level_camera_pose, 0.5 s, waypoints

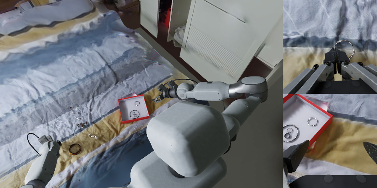R 111 1096 736, -47 79 39, 64 0 77, 100. L -583 1205 395, -31 88 35, 74 0 67, 2. Camera 1228, 0 82 57, 100 0 0
R528774434453579539564500577100 L354801349469588535574500567002

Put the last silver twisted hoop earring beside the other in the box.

L354802349469588535574500567017
